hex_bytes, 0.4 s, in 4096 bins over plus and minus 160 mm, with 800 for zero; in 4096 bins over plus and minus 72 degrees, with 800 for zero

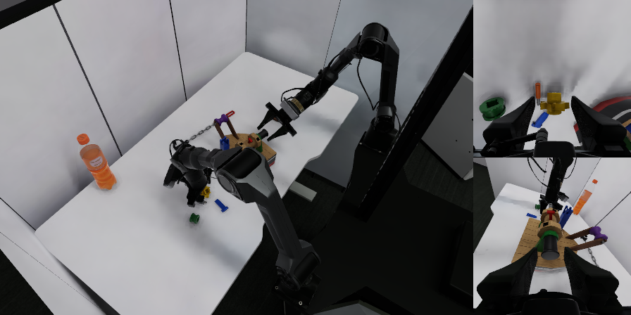R 96 825 768, -77 41 -49, -63 -33 71, 46. L -113 913 584, 15 98 13, 24 -17 96, 67. Camera 937, 0 78 62, 100 0 0

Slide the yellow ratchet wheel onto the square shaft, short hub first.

8007FD80A8017F980988D7F9806802800800800513
